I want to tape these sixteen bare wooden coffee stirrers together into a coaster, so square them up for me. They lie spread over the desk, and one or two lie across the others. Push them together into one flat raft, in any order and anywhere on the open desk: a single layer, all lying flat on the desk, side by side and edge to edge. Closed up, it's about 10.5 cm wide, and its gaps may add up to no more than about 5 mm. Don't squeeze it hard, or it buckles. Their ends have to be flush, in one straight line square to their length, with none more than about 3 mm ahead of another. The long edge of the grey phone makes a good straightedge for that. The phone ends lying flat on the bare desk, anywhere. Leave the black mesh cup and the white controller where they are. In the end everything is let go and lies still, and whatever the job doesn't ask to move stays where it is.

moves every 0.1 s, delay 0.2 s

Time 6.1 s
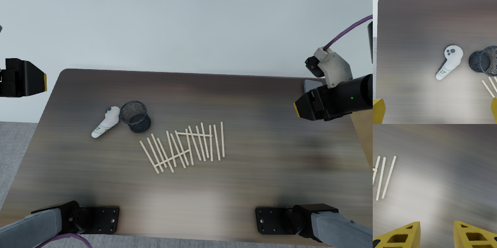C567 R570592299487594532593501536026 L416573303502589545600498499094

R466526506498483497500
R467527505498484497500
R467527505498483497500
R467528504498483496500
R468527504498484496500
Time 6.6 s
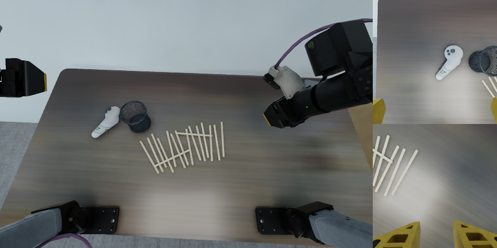C567 R556603299483596523584502555026 L416573303502589545600498499094

R467528504498483496500
R467528503499483495500
R468528503499483495500
R468529502499483495500
R468530503498483495500
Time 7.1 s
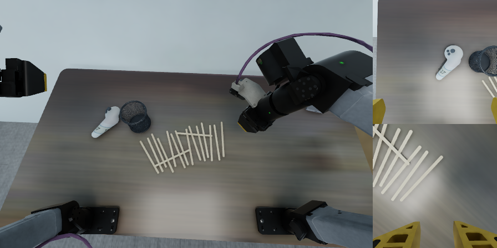C567 R542614299483597514570502571026 L416573303502589545600498499094

R469529503498484495500
R468529503499483494500
R466525505500483495500
R465521507501483496500
R462518509502482496500
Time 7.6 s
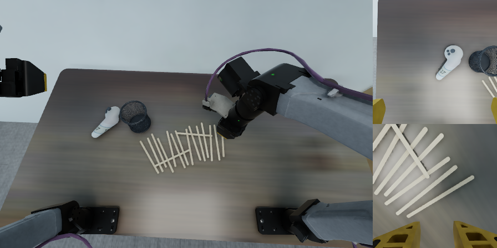C567 R530628298487599504554504584026 L416573303502589545600498499094

R463516508502482496500
R466514507502483496500
R477509505501487497500
R482507505501488496500
R484505505501487496500
